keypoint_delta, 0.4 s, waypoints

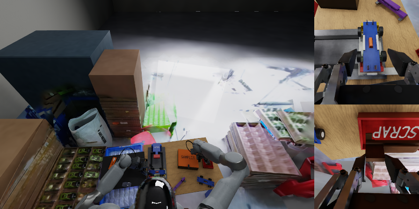R 473 1289 545, 50 87 -5, 10 0 100, 36. L -50 1274 459, 71 71 0, 0 0 -100, 61. Camera 1436, 0 71 71, 100 0 0

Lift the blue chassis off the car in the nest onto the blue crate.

R513507500500501512498500491 L515513499499502498496501507
